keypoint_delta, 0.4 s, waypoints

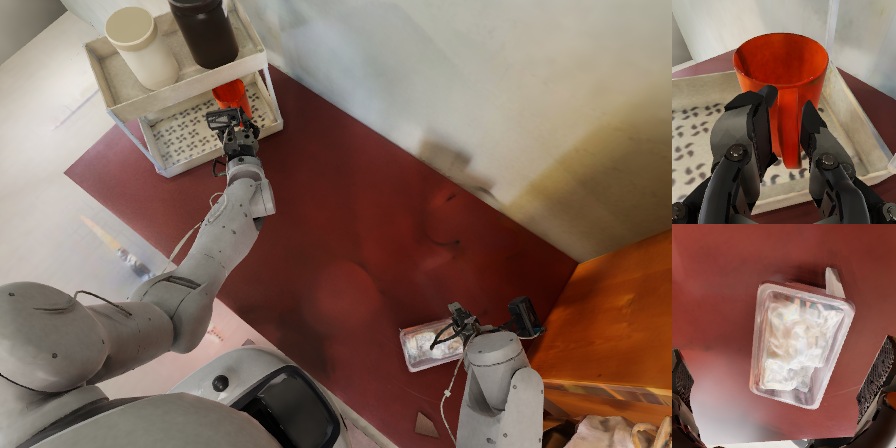R 264 858 49, 9 95 30, 39 24 -89, 119. L -243 848 565, -23 8 97, 97 0 23, 15. Camera 966, 0 95 31, 100 0 0

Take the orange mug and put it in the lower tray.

R501501499498499504502500496 L499507502485500497515500504
